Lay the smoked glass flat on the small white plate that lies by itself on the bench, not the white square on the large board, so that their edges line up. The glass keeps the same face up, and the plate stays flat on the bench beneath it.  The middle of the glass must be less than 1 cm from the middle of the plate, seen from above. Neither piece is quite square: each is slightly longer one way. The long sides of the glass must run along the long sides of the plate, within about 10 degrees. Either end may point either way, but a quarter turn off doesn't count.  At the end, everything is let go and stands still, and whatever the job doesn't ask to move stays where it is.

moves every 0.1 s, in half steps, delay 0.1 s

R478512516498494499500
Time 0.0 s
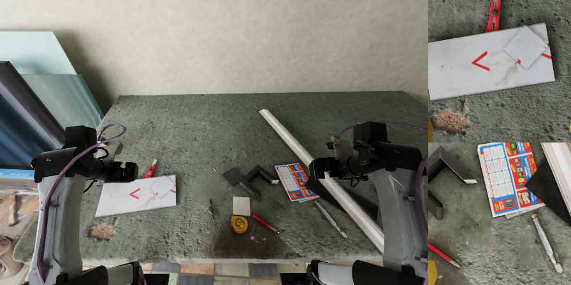C545 R595630340503588548600499496095 L414629341497586551600503501094

R455526530496488499500
R454528534496488499500
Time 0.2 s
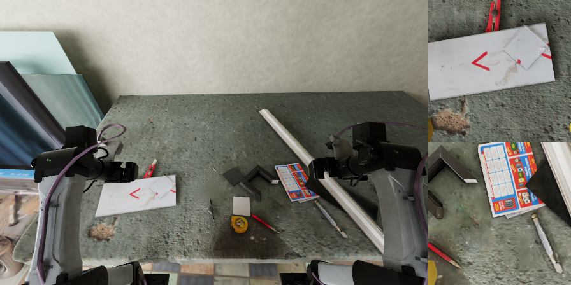C545 R594630341502588547600498498095 L414629341497586551600503501094

R452534539496490499500
R450532545498492499500
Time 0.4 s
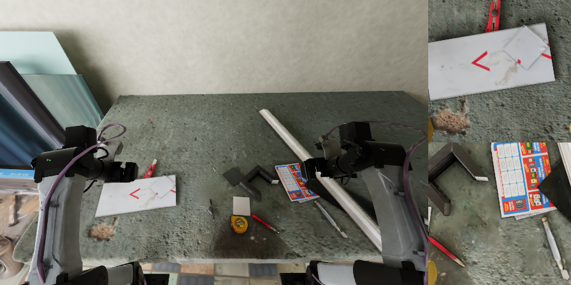C545 R589633343500589545600498504095 L414629341497586551600503501094

R440536550498488499500
R453528542500492500500
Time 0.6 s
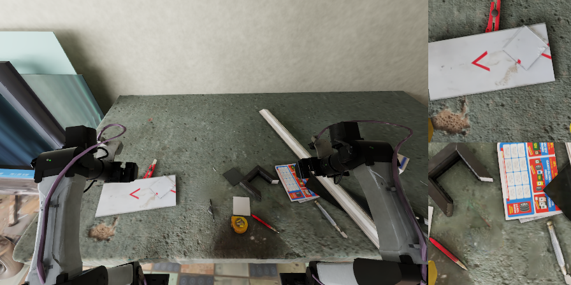C545 R585636346499590544600498508095 L414629341497586551600503501094

R455528543500494500500
R450530545501492498500
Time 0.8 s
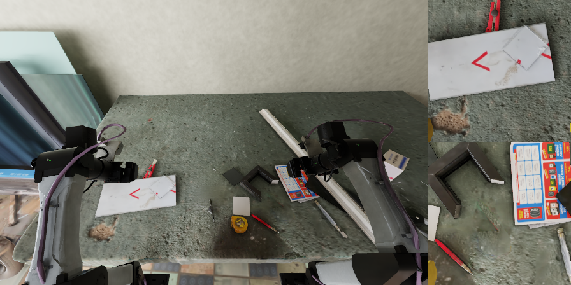C545 R580639349497591542599498512095 L414629341497586551600503501094

R438536552498488499500
R451532541498492499500
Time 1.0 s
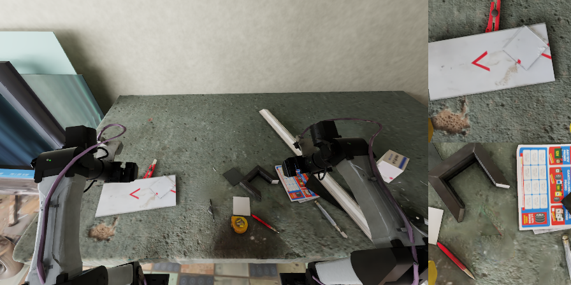C545 R578640351496591542599498514095 L414629341497586551600503501094

R453534542498492499500
R451532541500490500500
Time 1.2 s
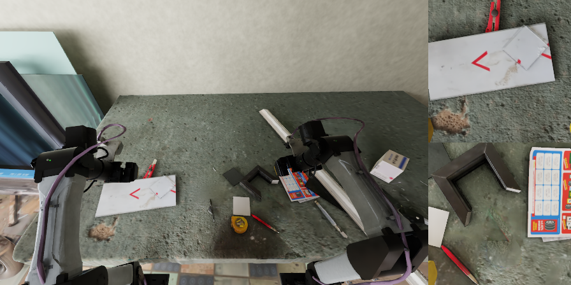C545 R572645355494592540598498520095 L414629341497586551600503501094

R437540547498486499500
R449532541500490500500
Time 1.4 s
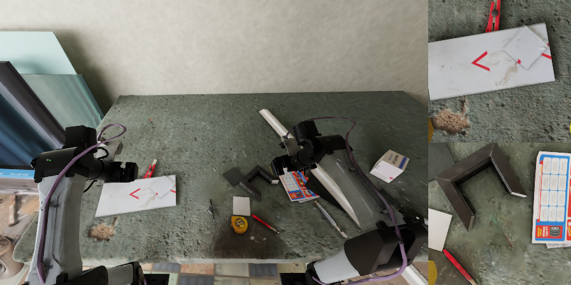C545 R568647358493592539597497523095 L414629341497586551600503501094

R449532541500490500500
R448528545502490501500
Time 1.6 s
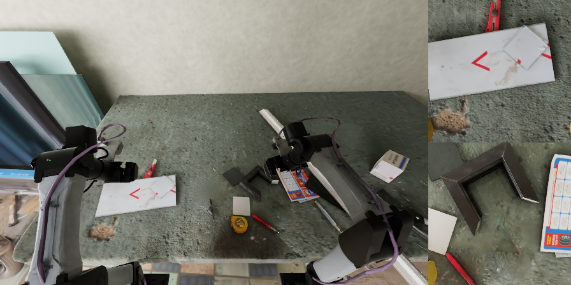C545 R564652361492593536596498527095 L414629341497586551600503501094

R438534550500486500500
R446526544502490501500
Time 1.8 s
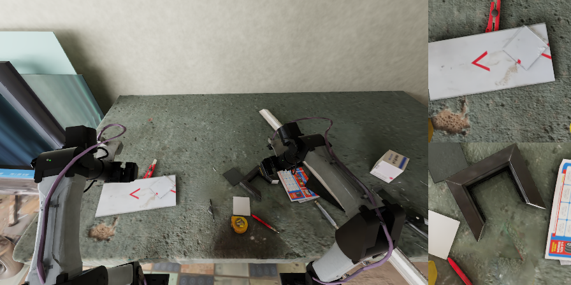C545 R560655363491593535595497530095 L414629341497586551600503501094

R448526545502488501500
R446524544504486501500
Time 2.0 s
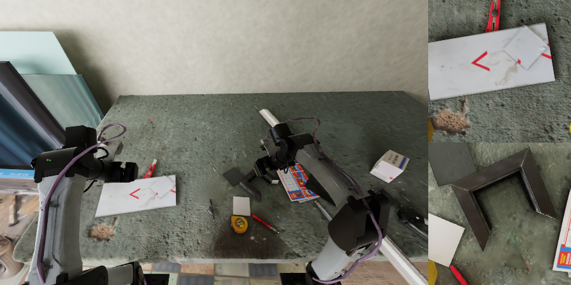C545 R556659366491594532594498534095 L414629341497586551600503501094

R436532551502484501500
R445528541502486501500
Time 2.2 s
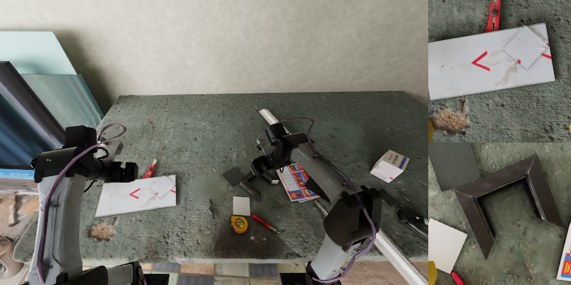C545 R552661369490594532593498536095 L414629341497586551600503501094

R446534540500484500500
R446534540502484501500
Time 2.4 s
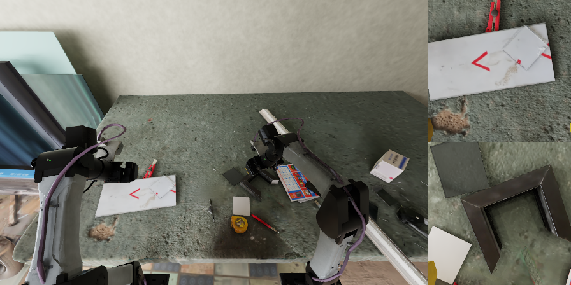C545 R548665372490595530592497539095 L414629341497586551600503501094

R437540547502480501500
R446534538502484501500
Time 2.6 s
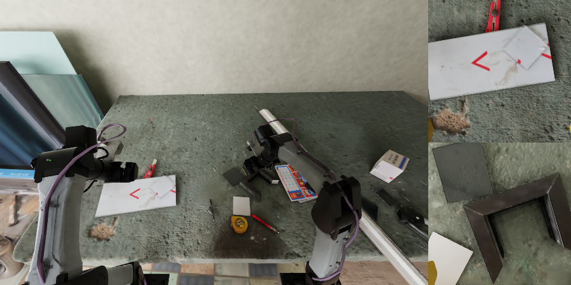C545 R545668375489595529591497542095 L414629341497586551600503501094

R447540536499482502500
R445542535499482502500
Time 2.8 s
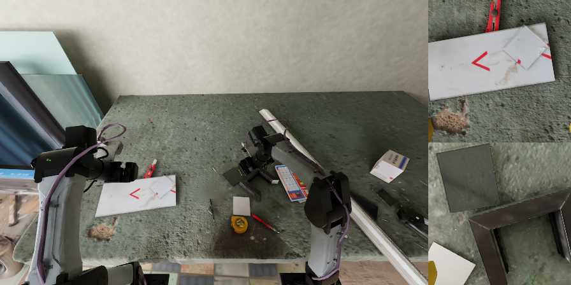C545 R541673377489595528589497546095 L414629341497586551600503501094

R442546538499480502500
R447542529497482503500
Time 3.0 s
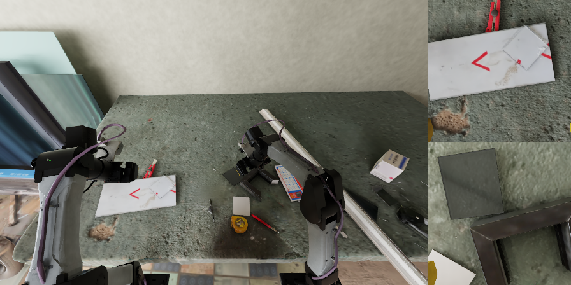C545 R538676380488596527587497549095 L414629341497586551600503501094

R454540521497482503500
R463532518499486504500
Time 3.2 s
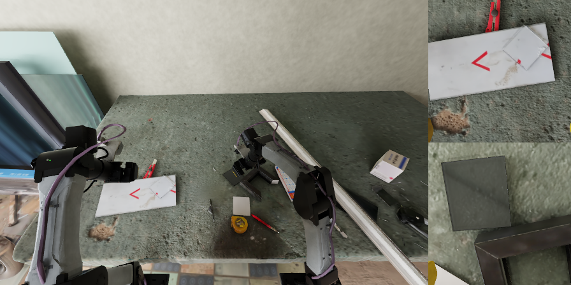C545 R535681382488596525585497552095 L414629341497586551600503501094

R465526516501486504500
R469524513499488504500
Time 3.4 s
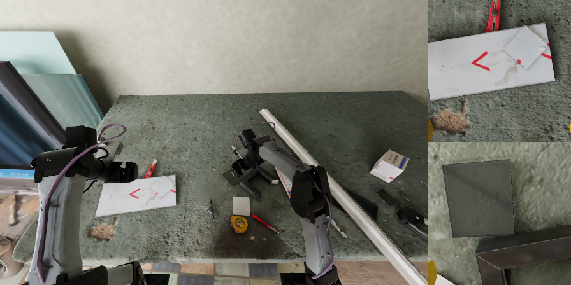C545 R534683383487596524584497554095 L414629341497586551600503501094

R469522513499488504500
R472518510499490502500
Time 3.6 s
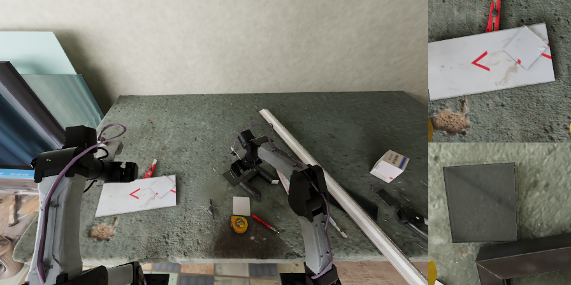C545 R532685384487596524583498556095 L414629341497586551600503501094

R474516509499490502500
R475516507499492502500
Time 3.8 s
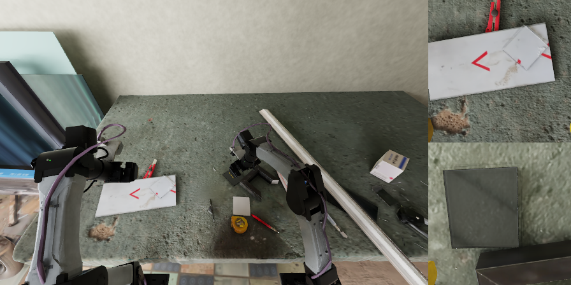C545 R531687385486596523582498557095 L414629341497586551600503501094

R475516507499492504500
R477516507499492504500
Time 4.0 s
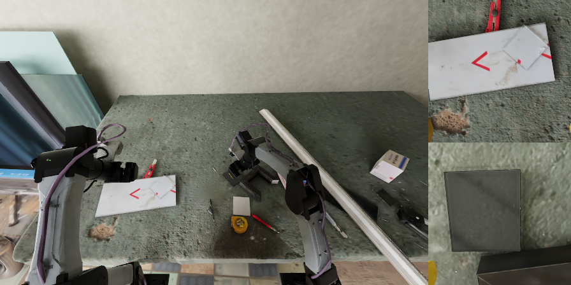C545 R531688386486596523581498558095 L414629341497586551600503501094

R480512504499492504500
R480506504499494504500
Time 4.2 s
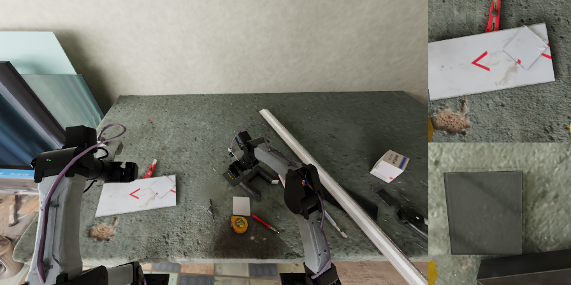C545 R530689386486596523581498559095 L414629341497586551600503501094

R482504503499494504500
R483502501
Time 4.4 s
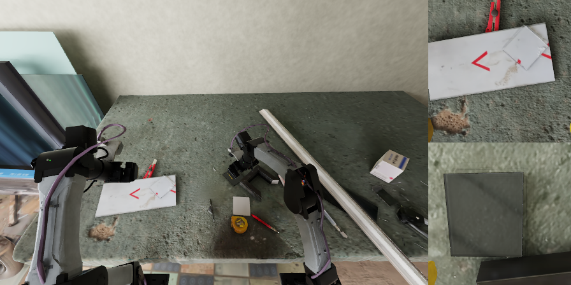C545 R530689386486596523580498559095 L414629341497586551600503501094

R484506499
R485506500
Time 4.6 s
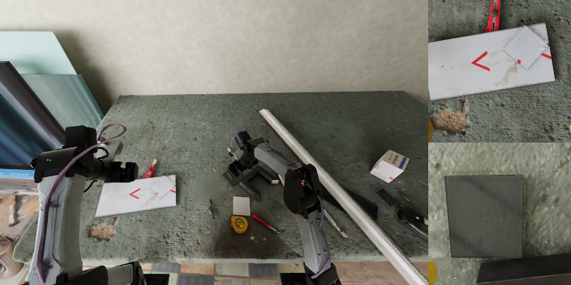C545 R530689387485596523580498560095 L414629341497586551600503501094

R488506498
R492504498
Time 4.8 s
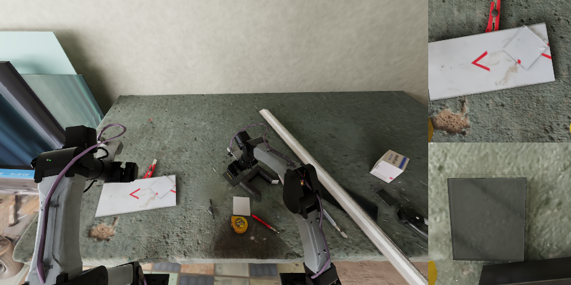C545 R529689387485596523580498560095 L414629341497586551600503501094

R497500497
hold
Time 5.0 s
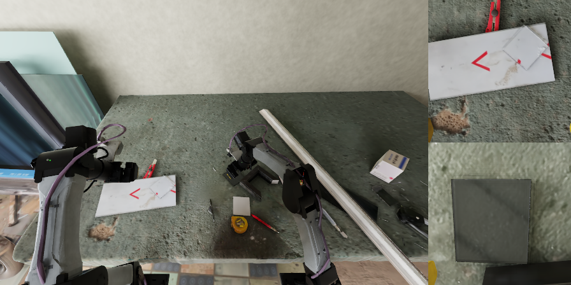C545 R528690387484596522579499561095 L414629341497586551600503501094

hold
hold
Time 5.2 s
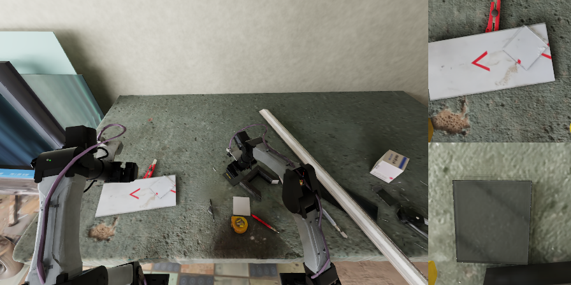C545 R528690387484596522579500561095 L414629341497586551600503501094

hold
hold
hold
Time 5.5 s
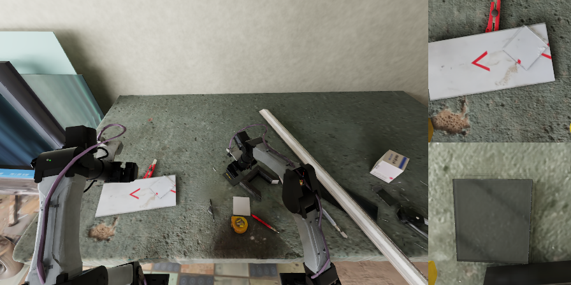C545 R528690386484596522579500561095 L414629341497586551600503501094

hold
R489524503503504499500
R480544504
R475560505501506498500
R480566502499508497500
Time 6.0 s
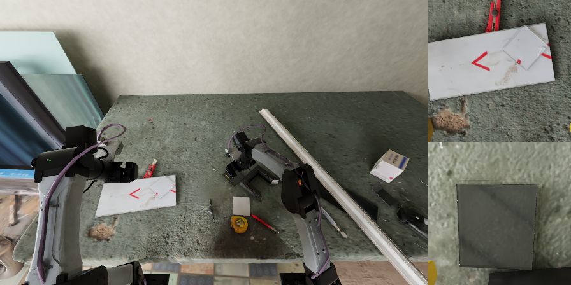C545 R525691387483596522578499562095 L414629341497586551600503501094

R489560503499510497500
R498538506501510498500
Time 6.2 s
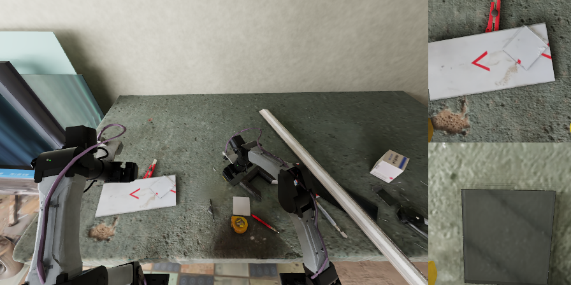C545 R523695386483596521578500562095 L414629341497586551600503501094

R502530507503510499500
R505528506503508499500
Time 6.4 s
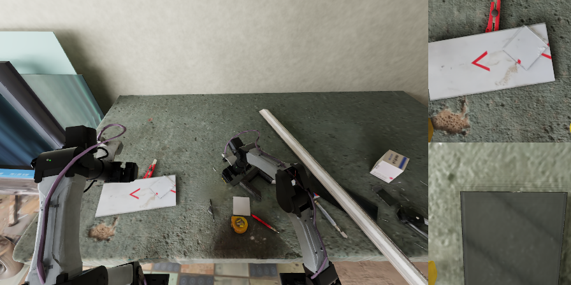C545 R522699386483596521579501561095 L414629341497586551600503501094

R508532502503506499500
R508534500501506496500
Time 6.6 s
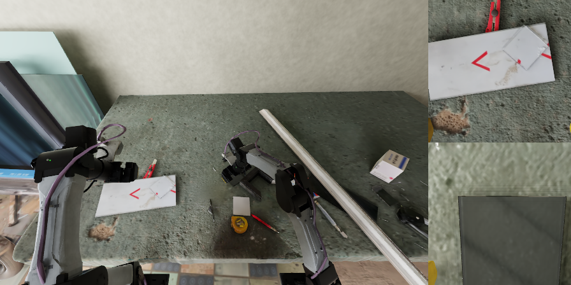C545 R522700387483596522580501561095 L414629341497586551600503501094

R508532500501506496500
R506530502501506496500
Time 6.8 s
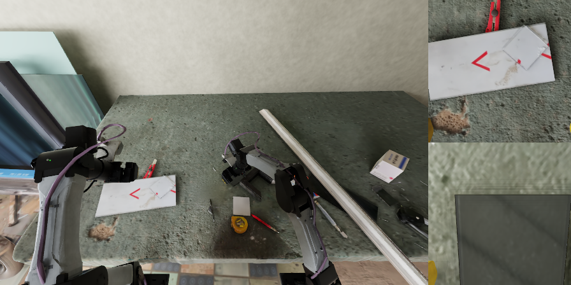C545 R522701387483596522580501561095 L414629341497586551600503501094

R506532500501506498500
R506528500
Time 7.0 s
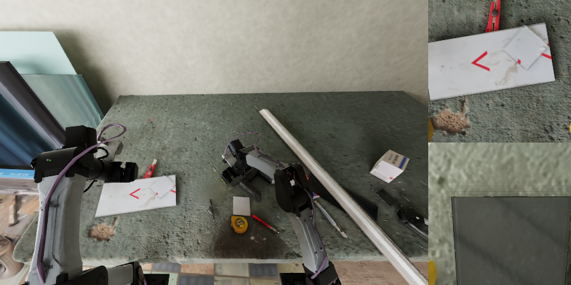C545 R522703387483596522580500560095 L414629341497586551600503501094

R507524498
R508518500
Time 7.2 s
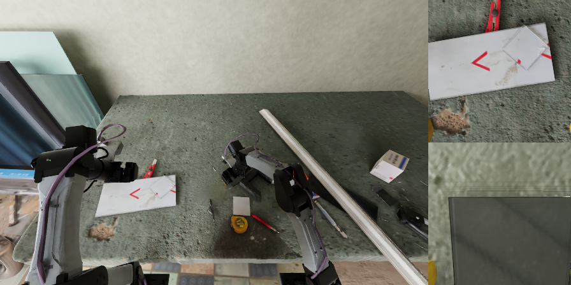C545 R522704387483596522580500560095 L414629341497586551600503501094

R509516499
R509516499499506496500
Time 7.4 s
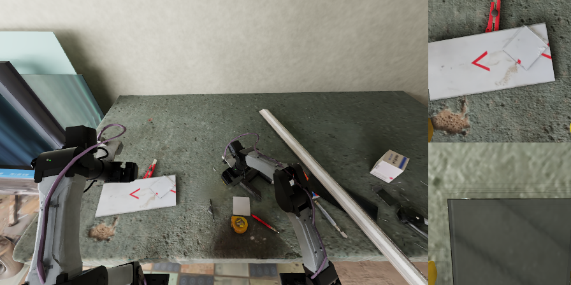C545 R522704387483596522580500560095 L414629341497586551600503501094

R509516499499506496500
R507512498
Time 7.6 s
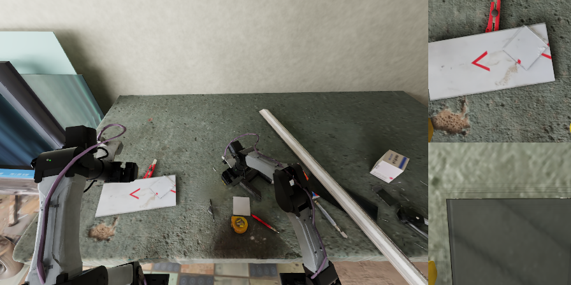C545 R522704387483596522580500560095 L414629341497586551600503501094

R505508497
R505506497
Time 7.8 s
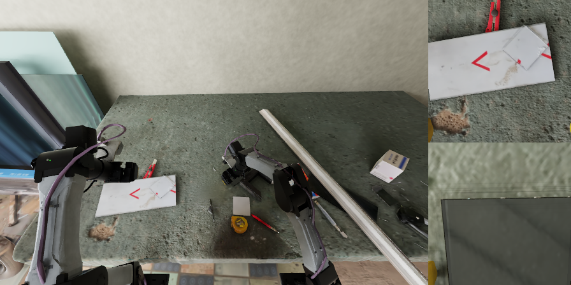C545 R522705387484596523581499559095 L414629341497586551600503501094

R506506495
R504506495
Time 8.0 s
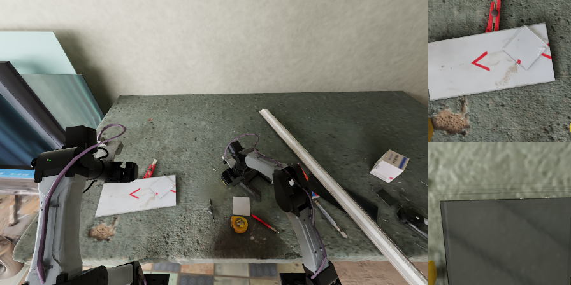C545 R522705387484596523581499559095 L414629341497586551600503501094

R504506495
R504506495
R504506495
R504506495
R504506495
R504506495
R504506495498500499480
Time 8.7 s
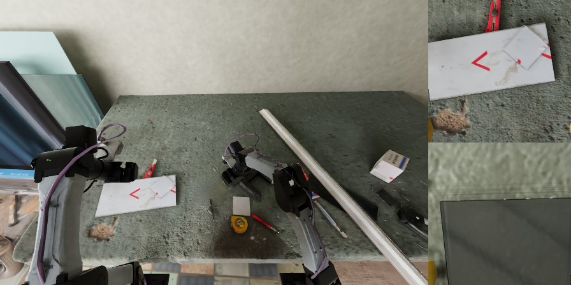C545 R522705387484596523581499558095 L414629341497586551600503501094

R504506495498500499480
R504506493496498499489
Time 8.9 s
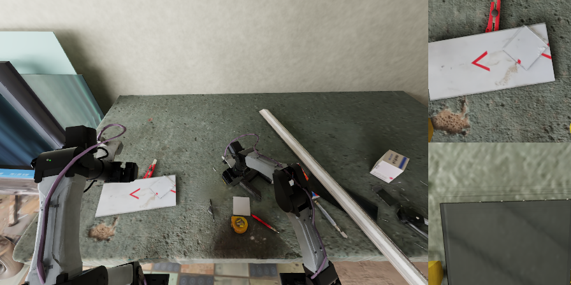C545 R522705388484596524581499558083 L414629341497586551600503501094

R506506494496498499494
R506506494496498499494
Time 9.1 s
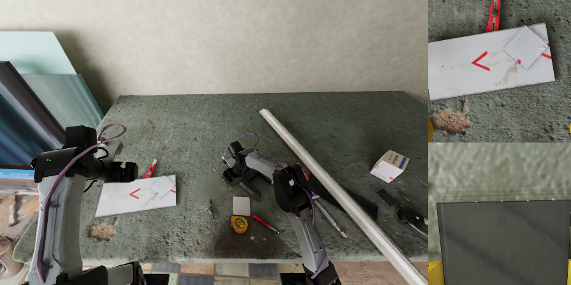C545 R522705388484596524581499558081 L414629341497586551600503501094

R506506494496498499494
R501480498497498497504
R497454503
R495418509
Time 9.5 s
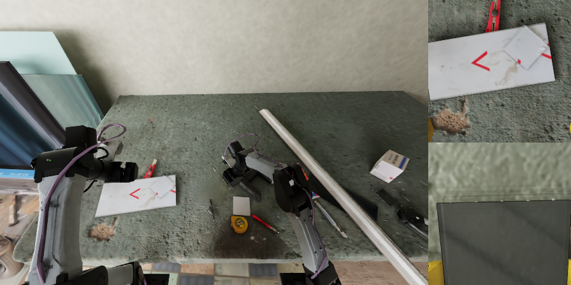C545 R522705387485596523581499558081 L414629341497586551600503501094

R491386516
R495378496506510502500
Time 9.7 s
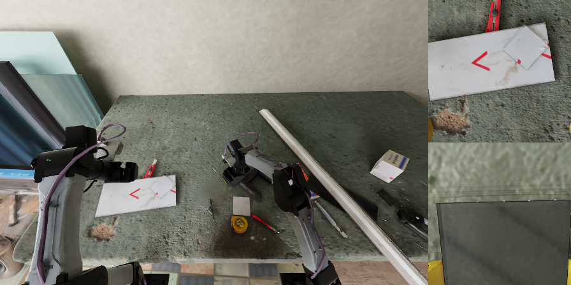C545 R522701387486597520581500558081 L414629341497586551600503501094

R501390471505522504500
R510416434502532501500
